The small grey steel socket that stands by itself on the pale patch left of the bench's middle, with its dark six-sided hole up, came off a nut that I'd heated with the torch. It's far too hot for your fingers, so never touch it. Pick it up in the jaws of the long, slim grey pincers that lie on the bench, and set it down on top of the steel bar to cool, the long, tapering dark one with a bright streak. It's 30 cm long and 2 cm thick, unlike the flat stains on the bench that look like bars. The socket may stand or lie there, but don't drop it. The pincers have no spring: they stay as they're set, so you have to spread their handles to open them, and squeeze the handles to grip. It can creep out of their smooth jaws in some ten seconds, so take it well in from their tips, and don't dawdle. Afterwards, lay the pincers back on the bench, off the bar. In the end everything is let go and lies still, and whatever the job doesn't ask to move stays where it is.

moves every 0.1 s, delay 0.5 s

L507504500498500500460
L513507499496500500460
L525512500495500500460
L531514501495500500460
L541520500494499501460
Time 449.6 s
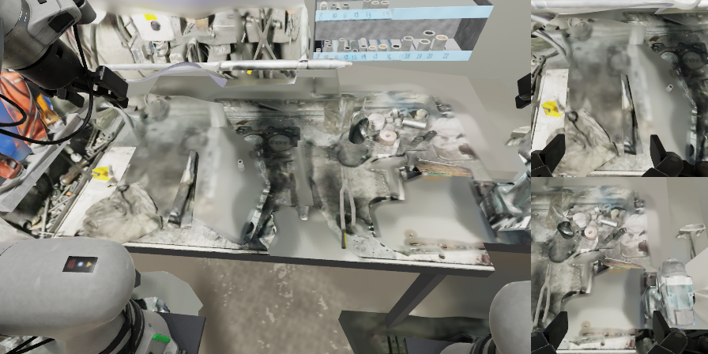C549 R610583350507587548599498490089e579535201 L417585369504589546599501489089e422535219

L546524500495499501460
L553526500496500500460
L555528500496500500466
L556529500495499500477
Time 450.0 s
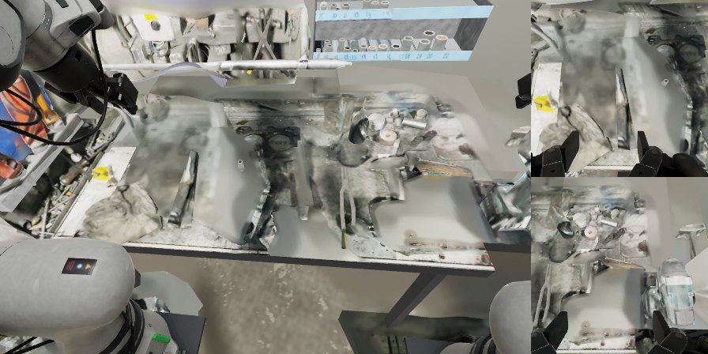C549 R610583350507587548599498490089e579535201 L427590368504592539599501489049e421531222

L557529501495499500487
L556528501495500500500
L557528500495500500500
L557528501495499500500
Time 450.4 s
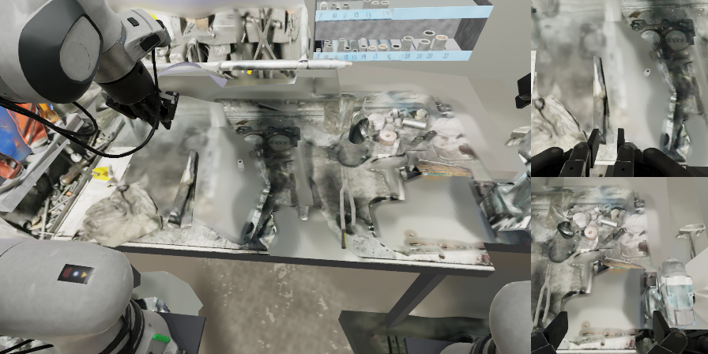C549 R610583350507587548599498490089e579535201 L446600368503594533599501489013e421525230

L557528501495499500500
L556528501495500501500
L555528502495500501500
L556528502495499501500
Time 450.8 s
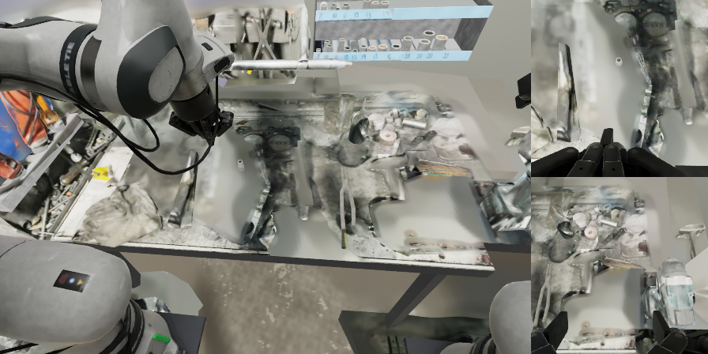C549 R610583350507587548599498490089e579535201 L470613367502597526599501490000e424515245

L556528502495499500500
L556528502496499501500
L556528502496500501500
L557529502495500501500
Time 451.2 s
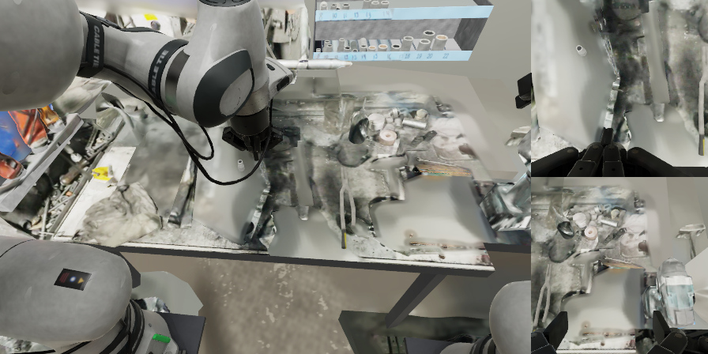C549 R610583350507587548599498490089e579535201 L493625366502598518599500490000e432509267

L556529503495499501500
L553533503496499501500
L550537501496500501500
L536540502496500501500
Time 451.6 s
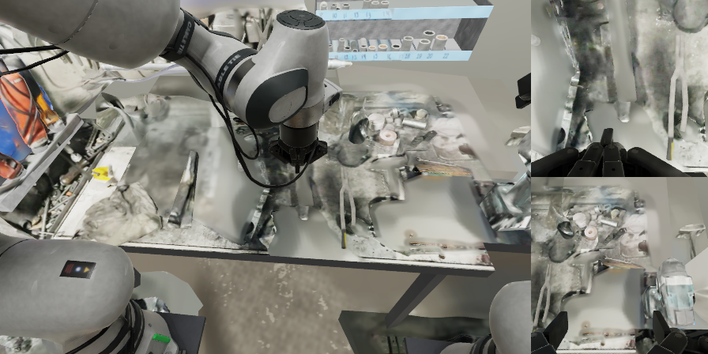C549 R610583350507587548599498490089e579535201 L517637366501599511600500490000e438510295

L526541504497499501500
L514534503
L509529501
L503519502
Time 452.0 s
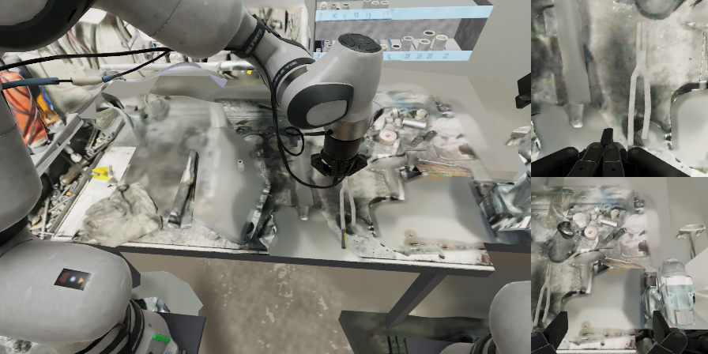C549 R610583350507587548599498490089e579535201 L539652365501600503600500490000e444522323

L502514503
L501506502
L501502501
hold
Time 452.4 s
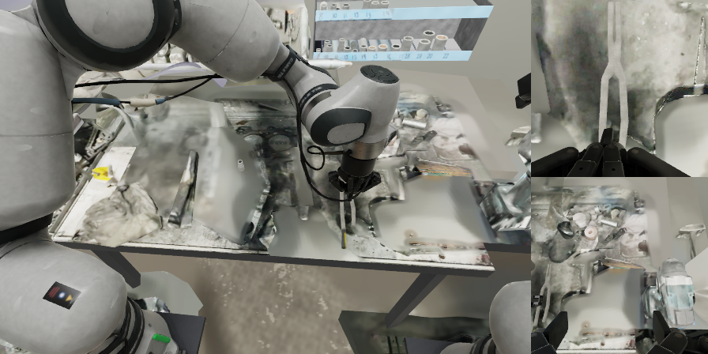C549 R610583350507587548599498490089e579535201 L546667366500600500600500491000e453533333

hold
hold
hold
L501503500
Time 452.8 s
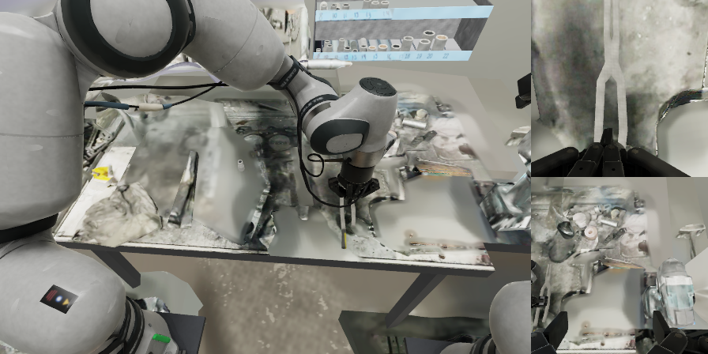C549 R610583350507587548599498490089e579535201 L546671366500600500600500491000e455536335

L501506499500501500500
L501507498
L501507500
L500507501
L501505500
L501506500
L501506501
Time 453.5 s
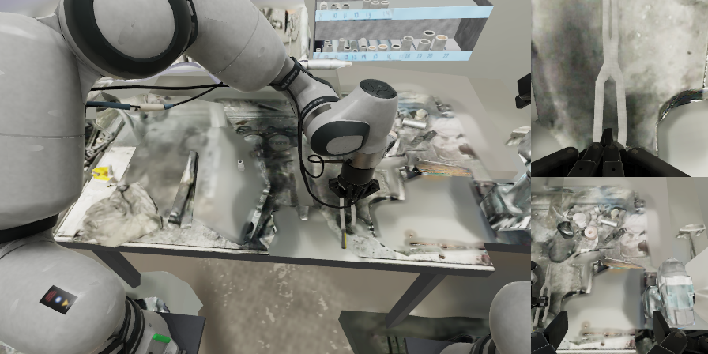C549 R610583350507587548599498490089e579535201 L546672366500600500600500491000e455536335

L501506500
L501506500
L501505500
L501506500
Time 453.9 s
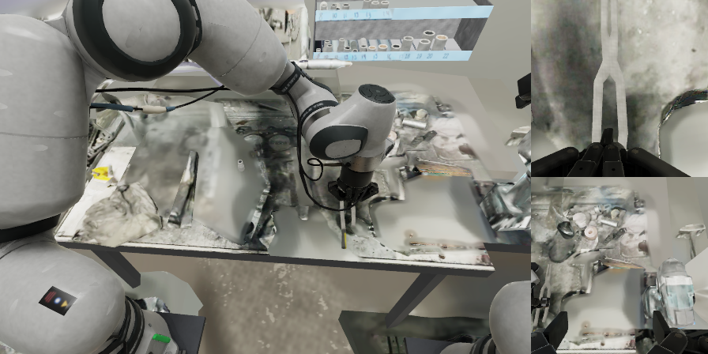C549 R610583350507587548599498490089e579535201 L546674366500600500600500490000e456538335

L501507500
L500507501
L500508500
L500508500
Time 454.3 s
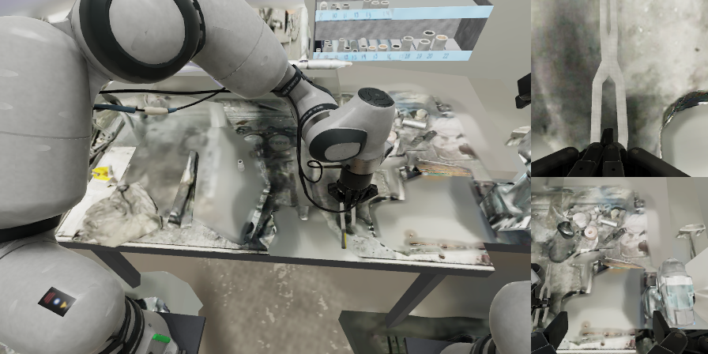C549 R610583350507587548599498490089e579535201 L546676366500600500600500490000e457539336

L500500500
hold
hold
hold
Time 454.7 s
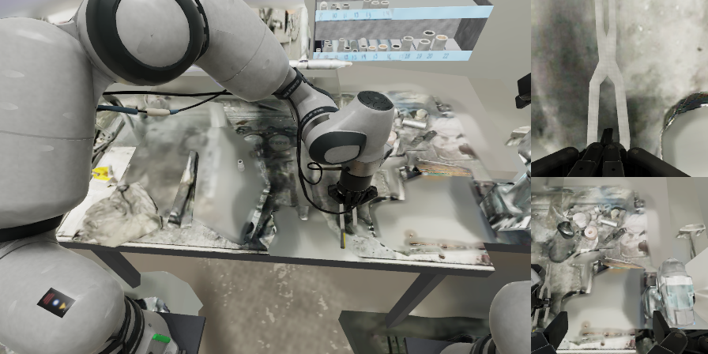C549 R610583350507587548599498490089e579535201 L546678366500600500600500490000e457539336

L500500500500500500516
L500500500500500500516
L500500500500500500524
L499500499500500500514
L499500499500500500515
L499500500500500500507
L500499500
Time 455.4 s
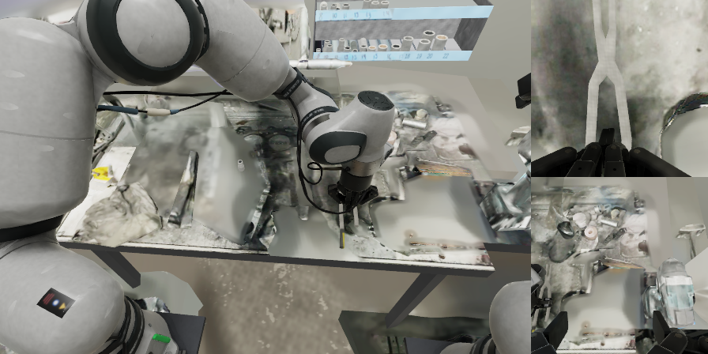C549 R610583350507587548599498490089e579535201 L547677366500600500600500491013e457539336

hold
L500493500
L500487500
L502485501500498500500
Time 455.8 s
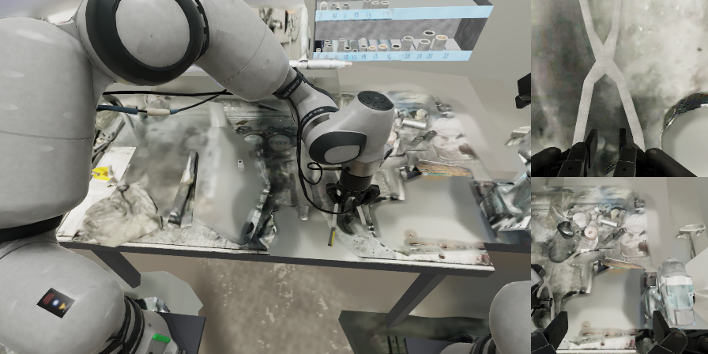C549 R610583350507587548599498490089e579535201 L546677366500600500600500491031e457539336

L503488502499496500500
L509496509499488500500
L514499515499481500500
L517502516500482500500
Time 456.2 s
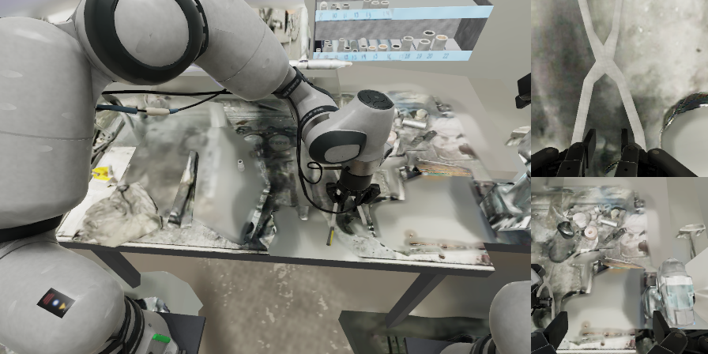C549 R610583350507587548599498490089e579535201 L546675366500600501600500491031e457538336

L516502513500483500500
L509505508500490501500
L503509503
L501511499
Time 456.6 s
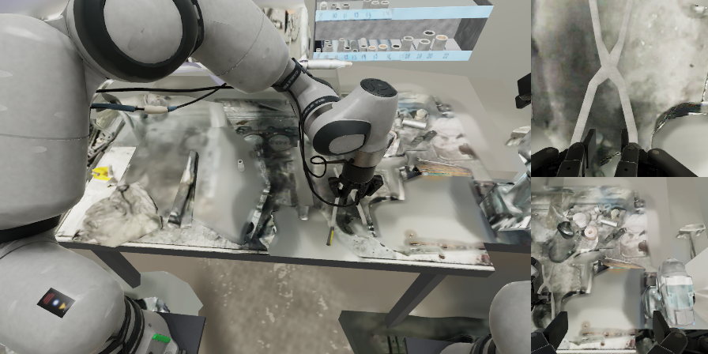C549 R610583350507587548599498490089e579535201 L549672370500600500600500508031e458538335

L501508501
L501504502
L502503501
L502502501501500500469
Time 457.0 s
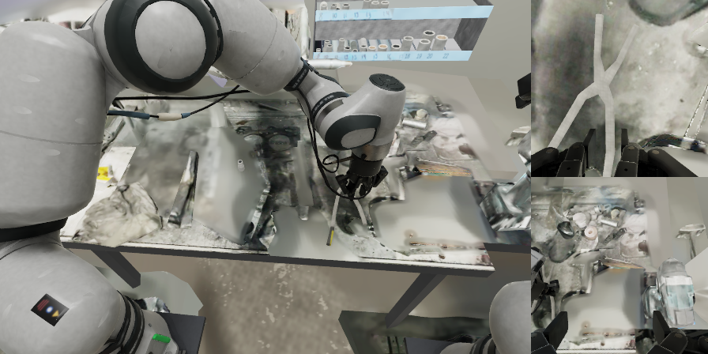C549 R610583350507587548599498490089e579535201 L553674373499600499597501523031e461542335

L501502502501500500469
L501501502500500499473
L501501501500500499483
L501501500500500500490
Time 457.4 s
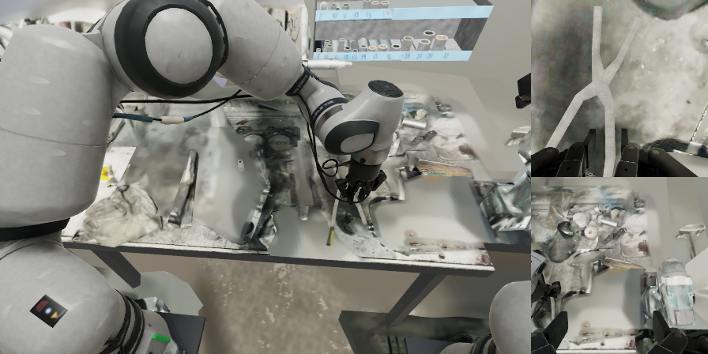C549 R610583350507587548599498490089e579535201 L553677373499600499597501522029e462543336

L501501499500500500490
L500495500500500500490
L500489500
L500476500
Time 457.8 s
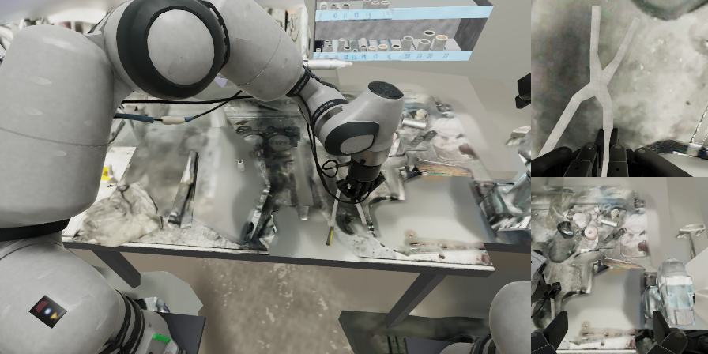C549 R610583350507587548599498490089e579535201 L553677373500600500597500523010e463543336

L499467500
L483470501
L468479503
L452491504
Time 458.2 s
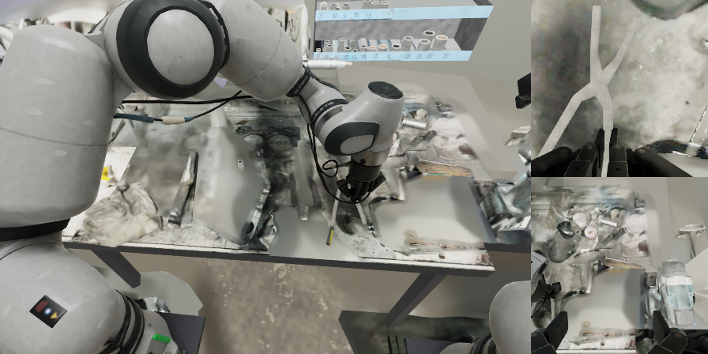C549 R610583350507587548599498490089e579535201 L553676373500600500597500522010e462542335

L448495504
L446498502
L448497503
L448496504
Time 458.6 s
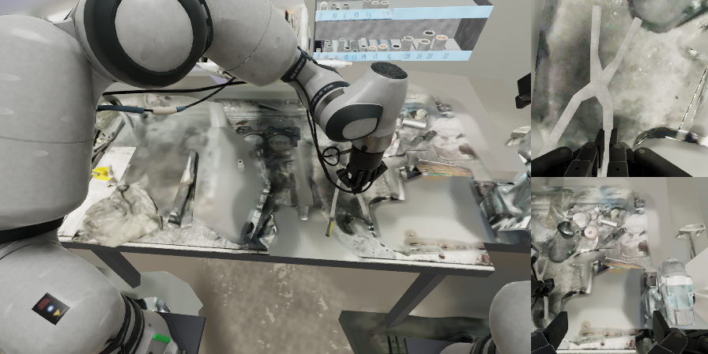C549 R610583350507587548599498490089e579535201 L547666374499600500597501523010e457535332

L448497504
L448497504
L448497504500499499490
L448497505
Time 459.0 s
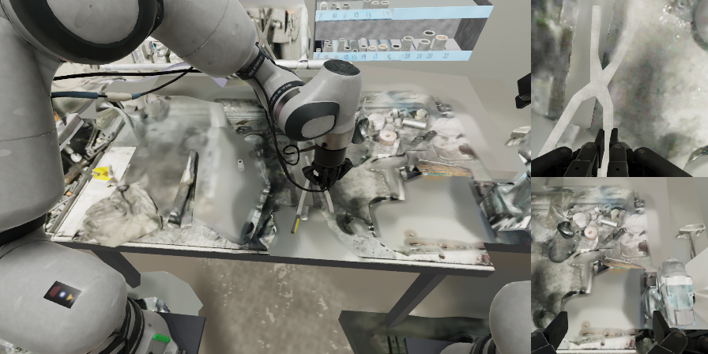C549 R610583350507587548599498490089e579535201 L525665376499600500597501523010e446526328

L448497504
L454498504
L459498503
L468498503
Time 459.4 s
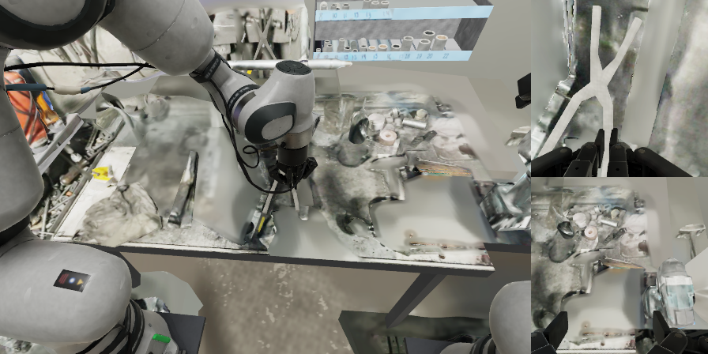C549 R610583350507587548599498490089e579535201 L503665378500600499597500523010e437519322

L473497503
L482497503501499500490
L488498502
L495498501
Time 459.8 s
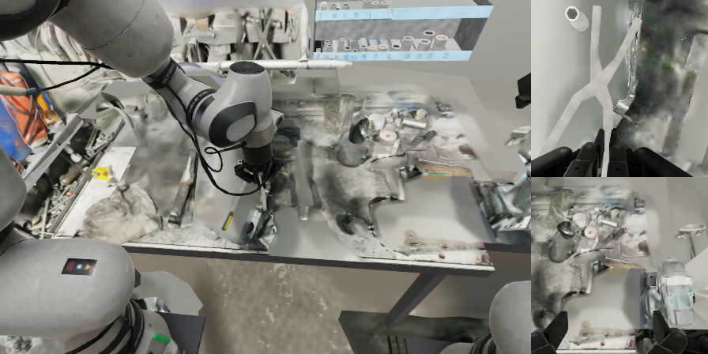C549 R610583350507587548599498490089e579535201 L483665379500600499597500523010e431515317

L498498501
L499498501
L499498500
L499498500
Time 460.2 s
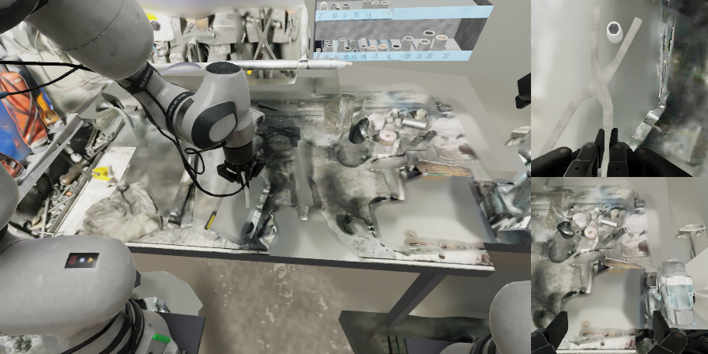C549 R610583350507587548599498490089e579535201 L474665380500600500597500524010e429514314

L500498501
hold
hold
hold
L501502500
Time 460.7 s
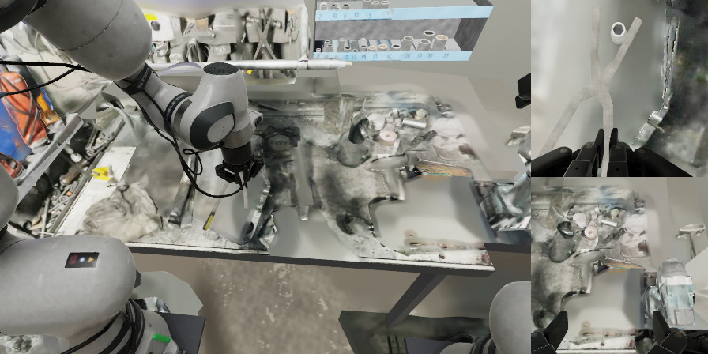C549 R610583350507587548599498490089e579535201 L474664380500600500597500524010e429513314

L503505499
L503509500
L501512501
L500516503
L500519503
L501519504
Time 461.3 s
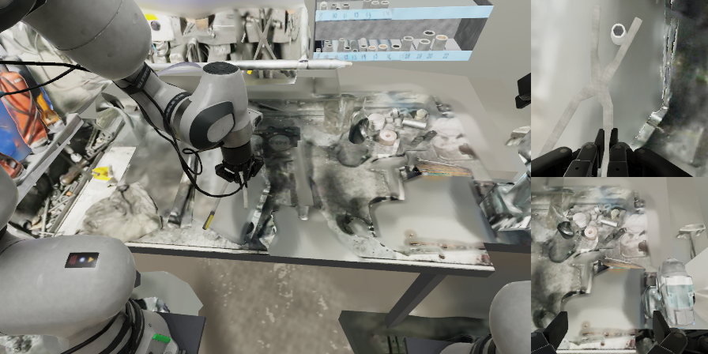C549 R610583350507587548599498490089e579535201 L474665380500600500597500524010e429514315

L500516506
L501511510
L502508513
L501506511
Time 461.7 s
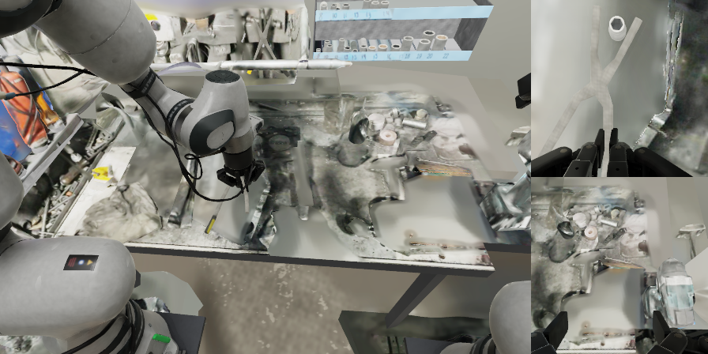C549 R610583350507587548599498490089e579535201 L474671380500600500597500524010e429516320

L499504506
L500503501
L501502501
L500502501500500500528
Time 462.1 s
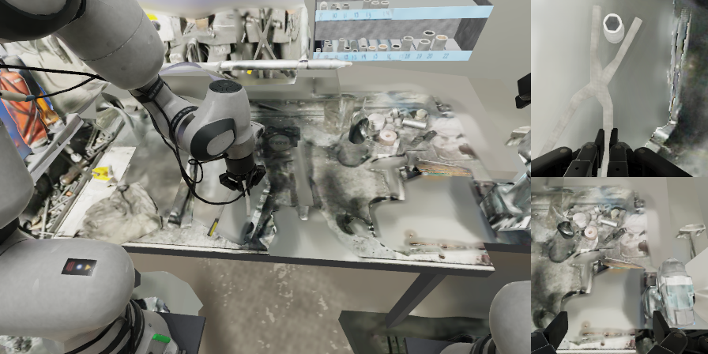C549 R610583350507587548599498490089e579535201 L475676383501600500597499524010e430520325

L499501502500500500528
L500501501500500500527
L500501500500500500517
L500495499500500500507
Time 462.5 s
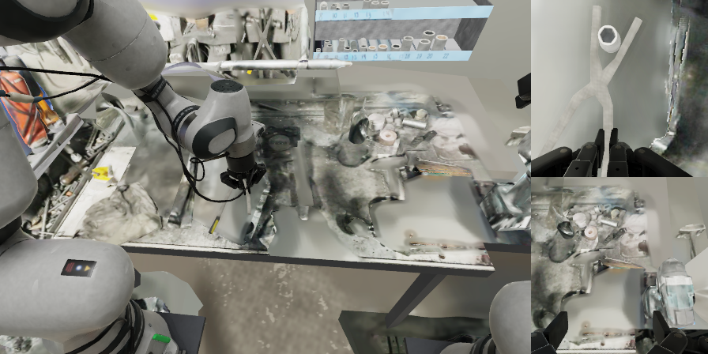C549 R610583350507587548599498490089e579535201 L475677384500600500597500524010e430521327

L500488500
L498485500499502501500
L495488499499504501500
L491497500499510500540
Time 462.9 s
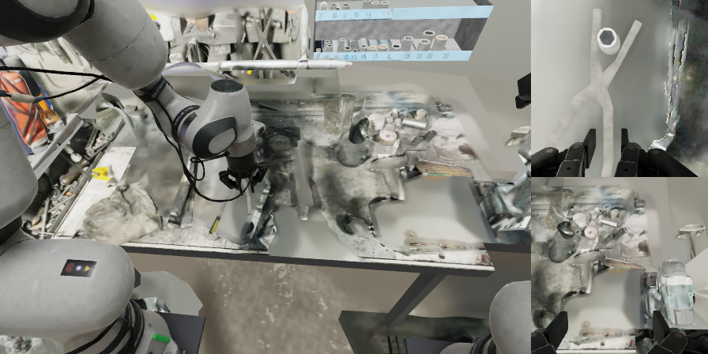C549 R610583350507587548599498490089e579535201 L475677385500600500597500524039e430520326

L486502501500516499540
L484504502500516499538
L487504502500515500529
L494507501500509500519
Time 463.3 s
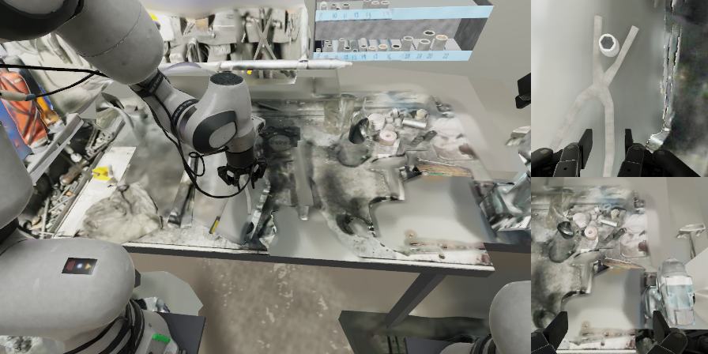C549 R610583350507587548599498490089e579535201 L474672385499600500598501521039e429519324

L499510500500502500509
L501511501
L501509501
L500506502
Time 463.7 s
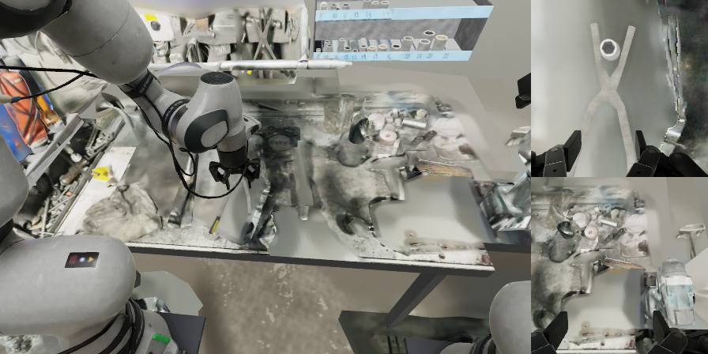C549 R610583350507587548599498490089e579535201 L468673386500600500600500498071e427519324

L500504501
L500503501
hold
L500501501500500500460
